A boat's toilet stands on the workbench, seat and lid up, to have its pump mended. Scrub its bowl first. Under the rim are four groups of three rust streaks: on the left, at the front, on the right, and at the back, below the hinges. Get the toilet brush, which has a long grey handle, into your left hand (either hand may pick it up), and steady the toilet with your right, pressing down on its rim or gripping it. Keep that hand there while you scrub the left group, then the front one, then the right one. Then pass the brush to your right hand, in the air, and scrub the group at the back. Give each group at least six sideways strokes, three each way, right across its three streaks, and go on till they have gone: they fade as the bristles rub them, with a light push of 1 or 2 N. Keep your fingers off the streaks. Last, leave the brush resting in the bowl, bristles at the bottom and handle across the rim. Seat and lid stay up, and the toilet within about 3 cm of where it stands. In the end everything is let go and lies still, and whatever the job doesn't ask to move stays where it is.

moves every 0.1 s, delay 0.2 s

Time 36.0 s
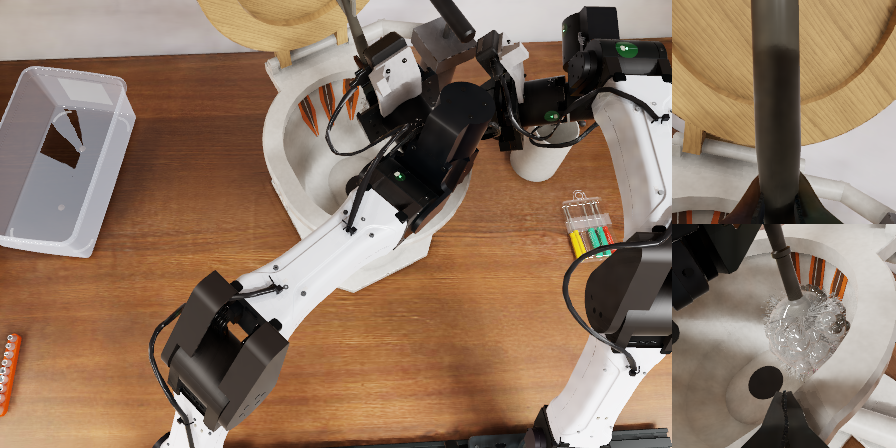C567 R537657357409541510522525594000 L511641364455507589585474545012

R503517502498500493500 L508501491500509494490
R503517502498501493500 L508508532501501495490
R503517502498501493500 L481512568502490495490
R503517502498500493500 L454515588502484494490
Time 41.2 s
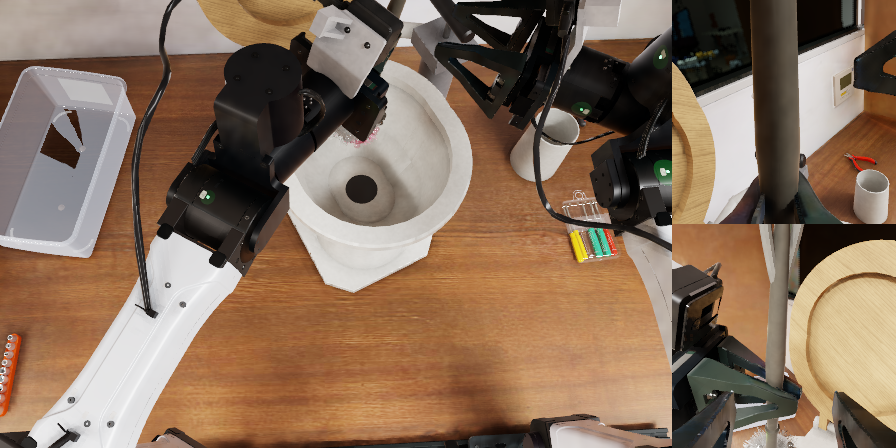C567 R526598341408493539538505592050 L515608349562508578577513437012

R500498501
hold
hold
R500502502
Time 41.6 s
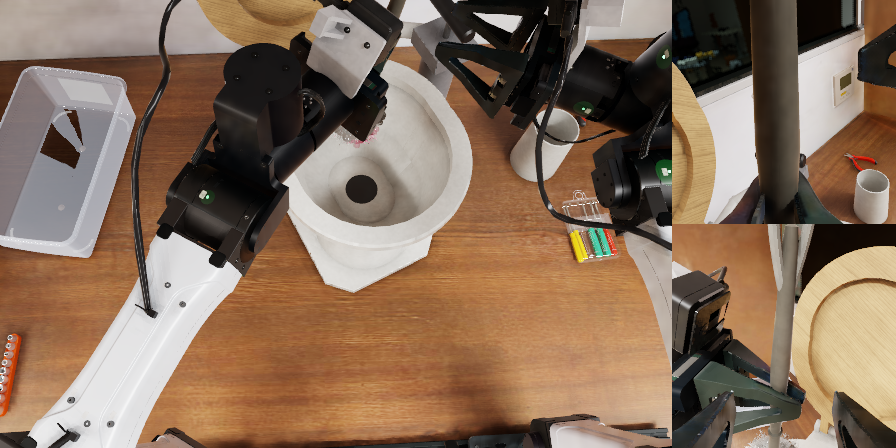C567 R526597341408492538538503593050 L515608349562508578577513437012

R500502502
R500502502
R500502502
R500502502
R500502502
R494500505499498501500
R487498509498496502500
R475496513496493503496
R464496514495489504500
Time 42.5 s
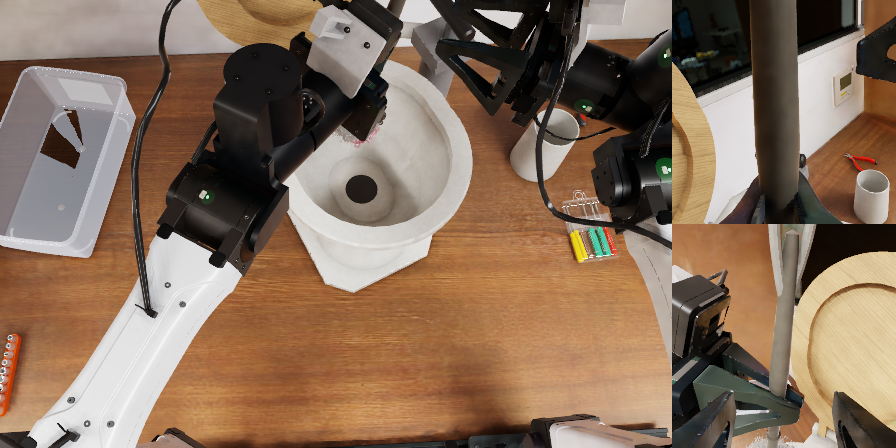C567 R526596341408491537537502593050 L515608349562508578577513437012

R460496512496488503493
R461498511496489502495
R469498506497492501500
R477498502498494501500
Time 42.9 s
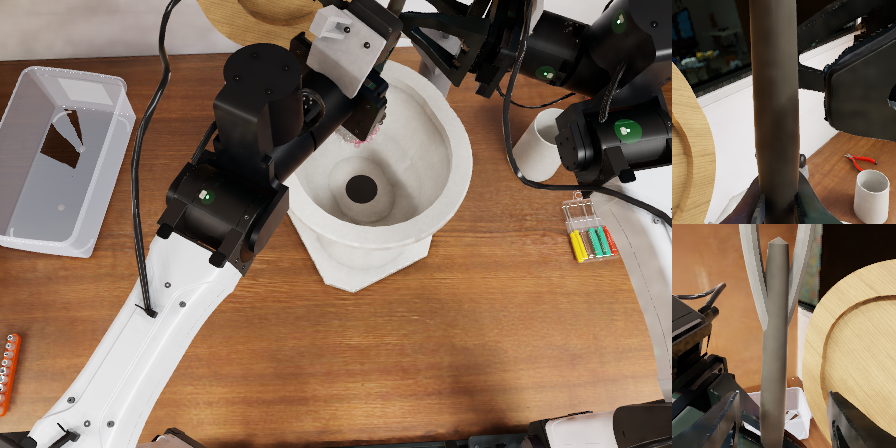C567 R515594347405489528528504596043 L515608349562508578577513437012

R487498500499496501500
R492500499
R495502500498498500460
R495502499498499500460
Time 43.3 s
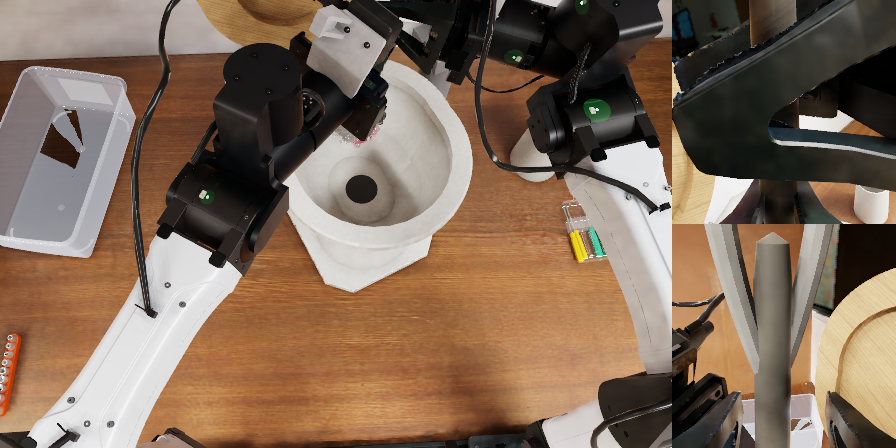C567 R509593348403488523522505597042 L515608349562508578577513437012

R496502500498499500483
R498502503498501500489
R498502503499501500489
R498502502499501500489
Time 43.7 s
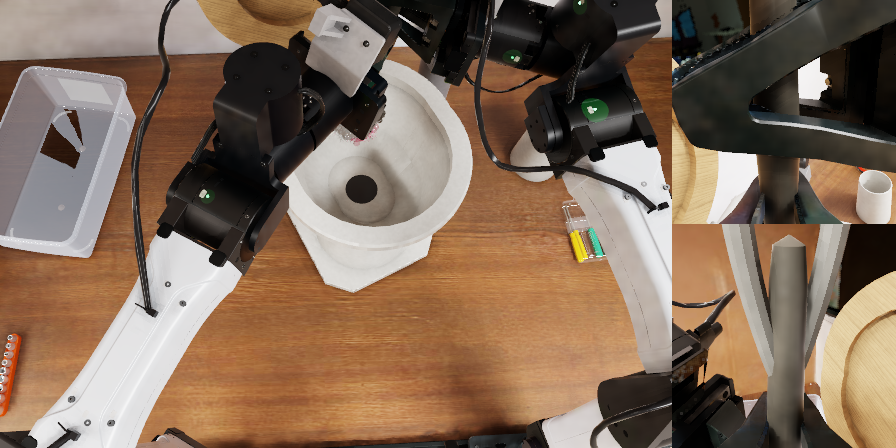C567 R508593347403488521520505598012 L514608349562508578577513438012

R498502503
R498502502
R498502502
R499502502
R499502502
R499502502
R499502502
R499502502
R499502501
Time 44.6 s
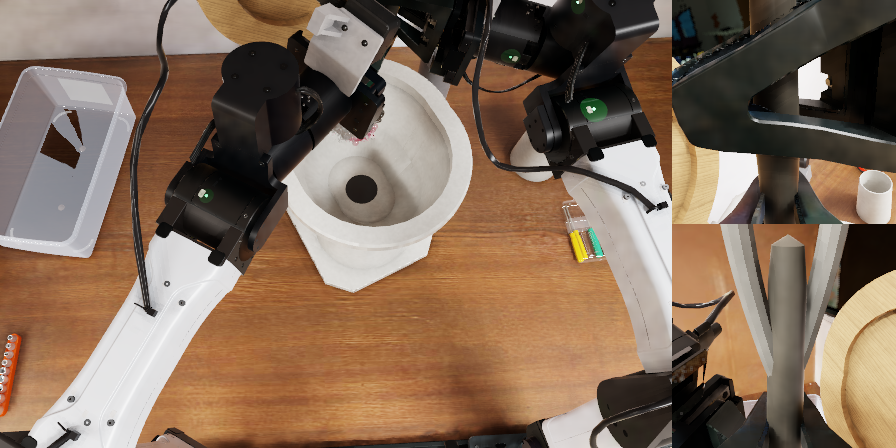C567 R508593347403488521521506598012 L514608349562508578577513438012

R500502501
R500502501
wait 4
L501500499500500500529
L501500500500500500529
L501500500500500500520
R502499497
R502497495
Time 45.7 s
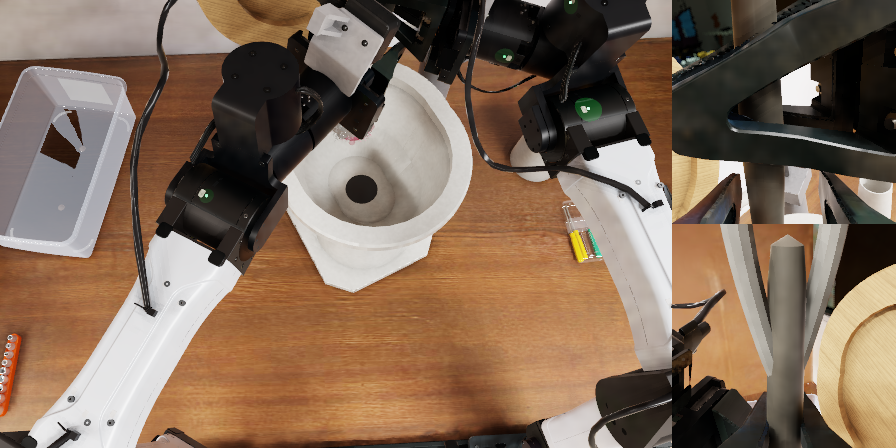C567 R507594349403488523523507597012 L514608349562508578577513438039

R502497495
R502497495 L492500493
R502497495 L485500487
R502500497501497500490 L464504471499499500506
R502503498502497501490 L446510456497499501506
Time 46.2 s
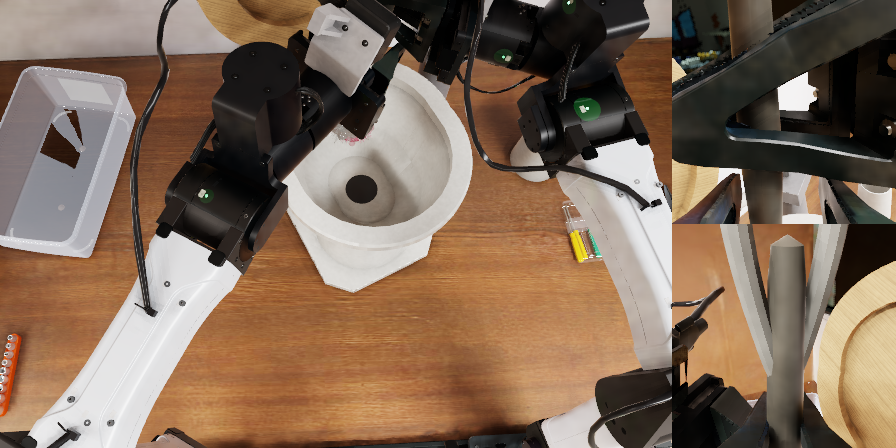C567 R507594348403489523522507597012 L514608349562508578577513438039

R505512502503496502490 L431521454494499503505
R507522507501495502490 L429528457491501504500
R509536511500493501490 L433541461487503504500
R509548514499491500490 L438548463486506504500
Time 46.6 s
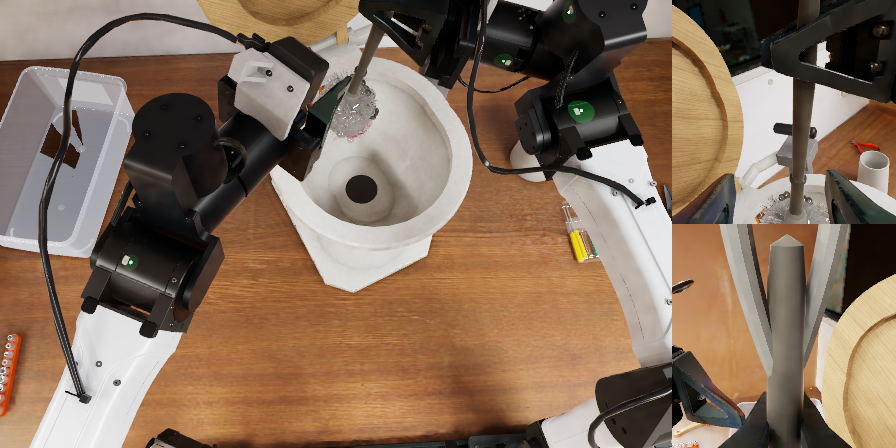C567 R507595347403486519519502598012 L499607337559509580579512440045

R504560520496492499490 L444549461486507501500
R499565524494493499490 L450546458488508499500
R495557524494495499490 L467535462493509497500
R494547524494497499490 L481523469498510497500
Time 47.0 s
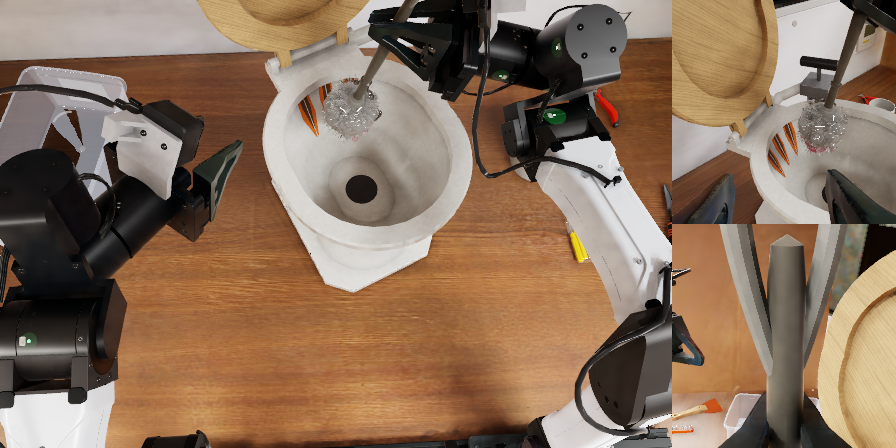C567 R509608351402483509510494599012 L469621324553525581583503444046

R496531518495499500490 L496514480500510497500
R497520512 L502510488501508498500
R498510507 L505510493501506499500
R499506505 L502511495499503499500
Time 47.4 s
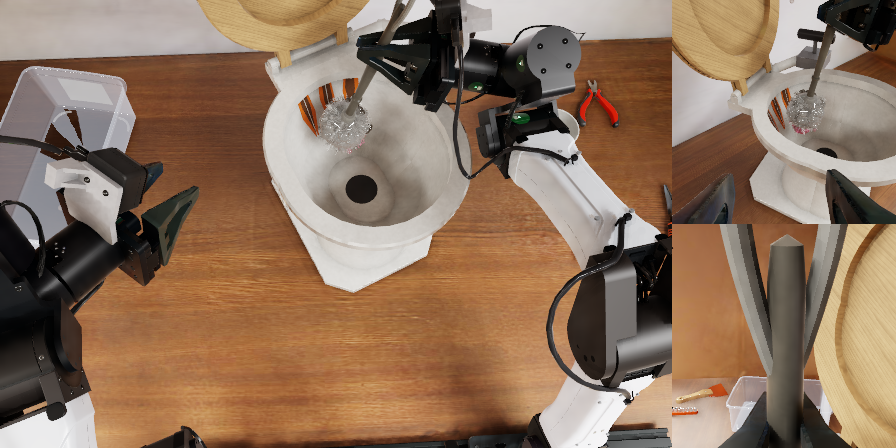C567 R507623357401484506506497600012 L461626316557527577581499441046

R500505504 L500512496
R500504505 L500511497
R500504505 L500509498
R500504504 L499506499
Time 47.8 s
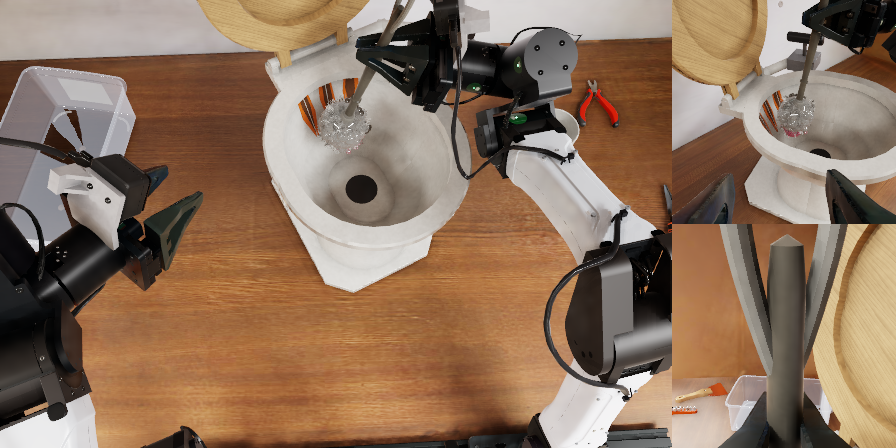C567 R507624357401484506506497600012 L462626315560526576579500438046

R500502503 L499503499
hold
hold
hold
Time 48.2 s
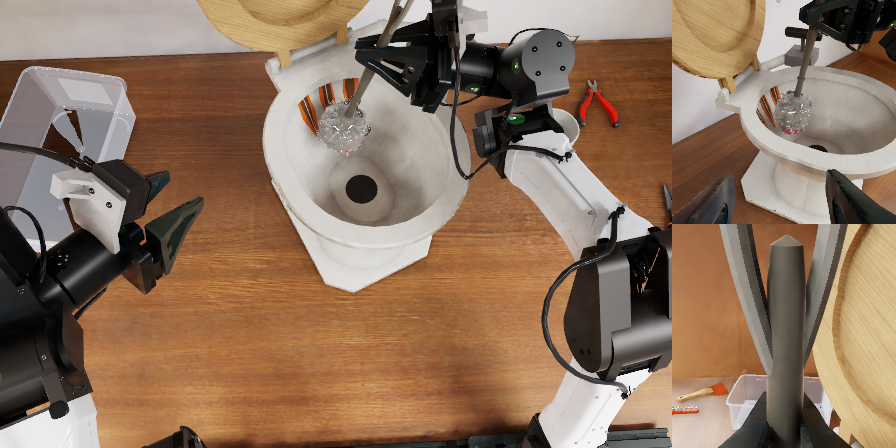C567 R507625358401484506506499600012 L462628315560527575578498438046

hold
hold
hold
hold
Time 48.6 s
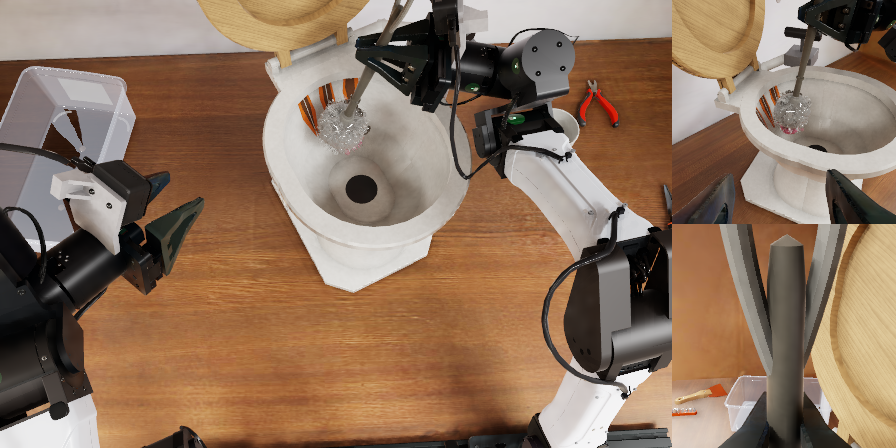C567 R507625358402484507507499600012 L462628315560527575578498438046

R524505520499507499490
R548509541498513499490
R539509541499511499490
R517502530502506500490
R459492500508492501490
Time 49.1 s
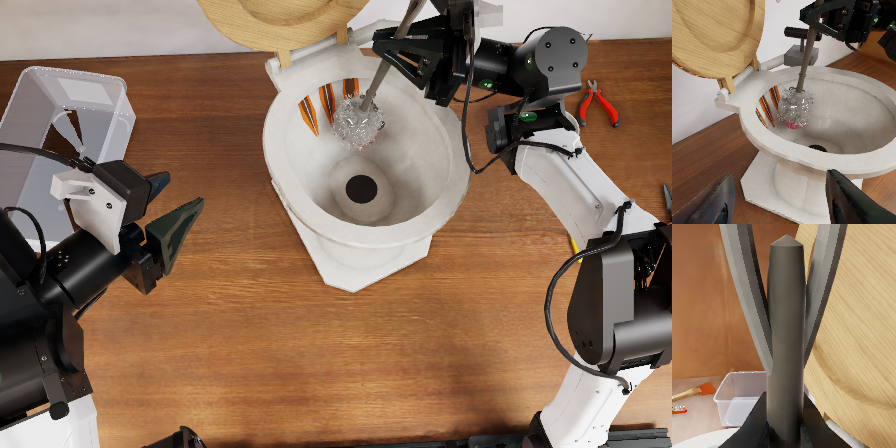C567 R515628366402485515514504599012 L462628315560527575578498438046

R421491485512483501490
R424489457509483501490
R445487435505486500490
R477489463505495501490
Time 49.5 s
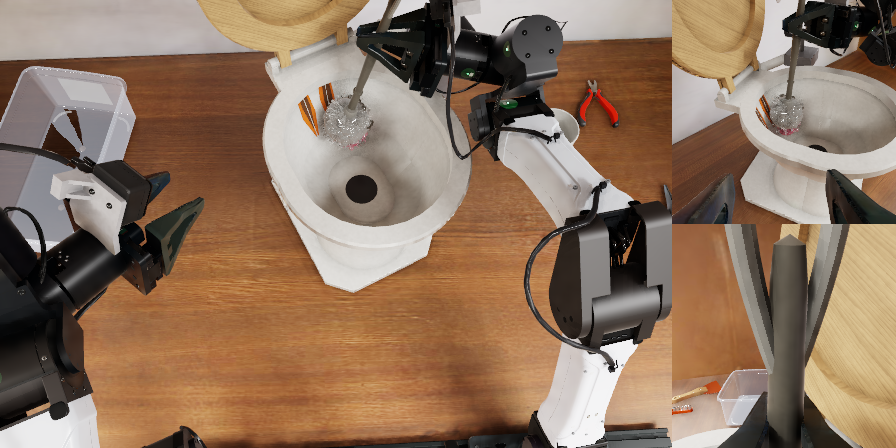C567 R504631366401485505504506600012 L462628315560527575578498438046

R492485494508499502490
R528488534508509502490
R558489561508517501490
R579489546505521500490
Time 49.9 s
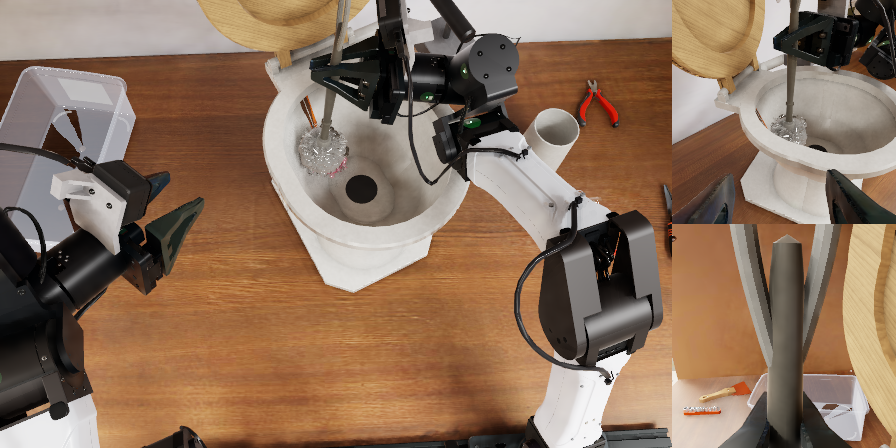C567 R494631356401485497496505600012 L462628315560527575578498438046

R584485518502520500490
R532487503507508500490
R487487505512499500490
R444488482513488500490
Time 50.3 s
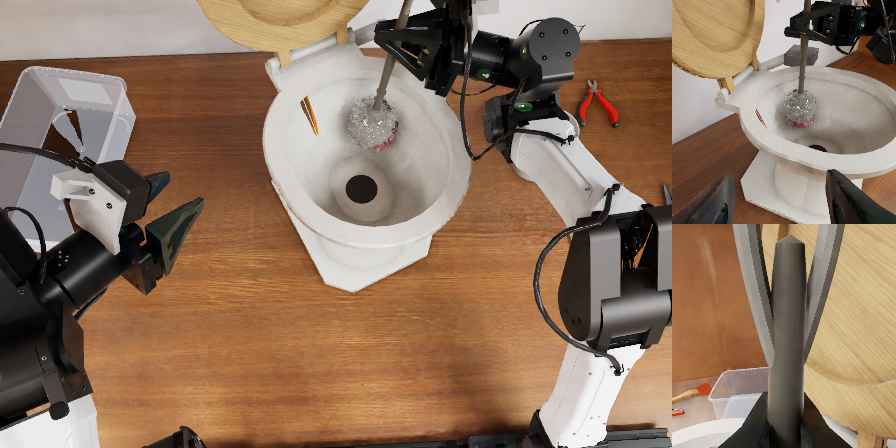C567 R515631370402485515514510599012 L462628315560527575578498438046

R418489458512482501490
R438487444508485500490
R468483442505490500490
R499486487506499500490
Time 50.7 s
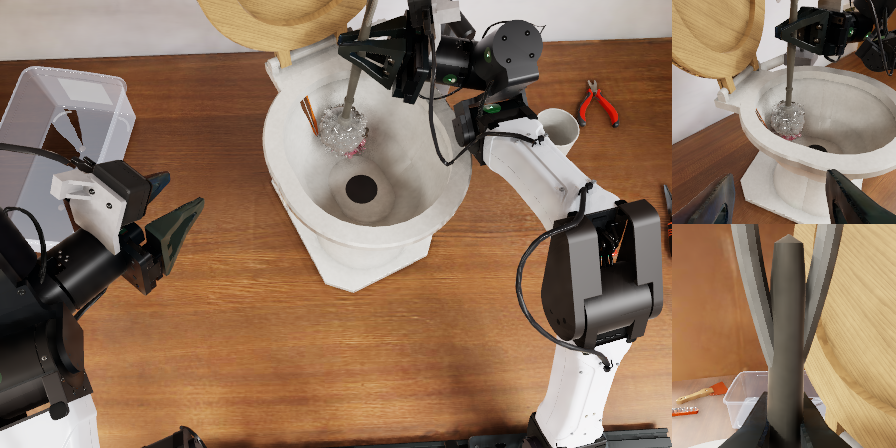C567 R499632363401485502501506600012 L462628315560527575578498438046

R511486528509504502490
R548484546509513501490
R585490551505521500490
R582488529503520500490
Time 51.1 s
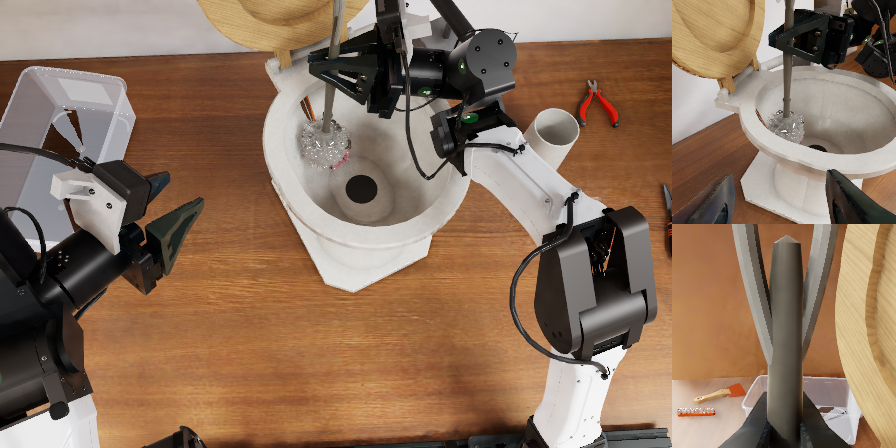C567 R495631360401485499498503600012 L462628315560527575578498438046

R558487505503514499490
R497489495511501499490
R453488497515491500490
R435486469513485500490
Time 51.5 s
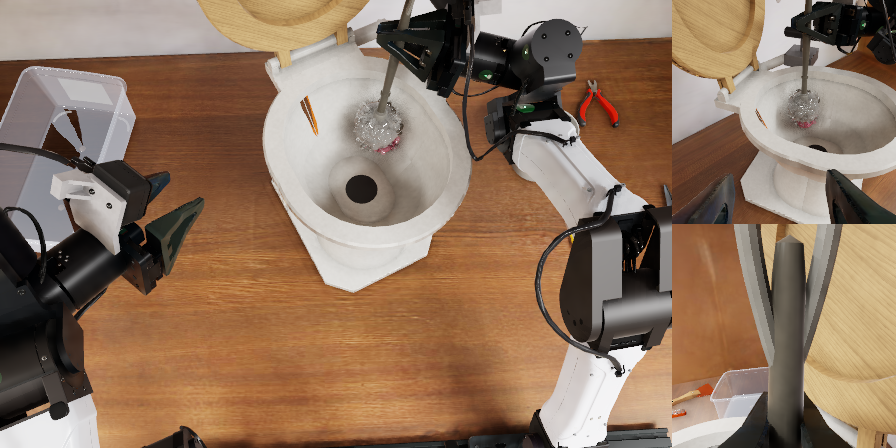C567 R515632370402485515514511598012 L462628315560527575578498438046

R430488438508483500490
R459486445506489500490
R485480463507495501490
R516481513509505502490
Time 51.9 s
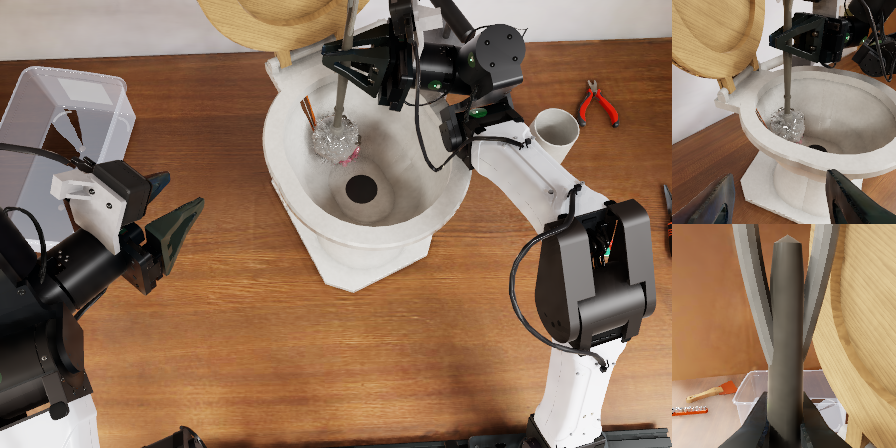C567 R496633360401485500499507600012 L462628315560527575578498438046

R537486550510511502490
R569484549508518501490
R593488531502522500490
R561488511504514499490
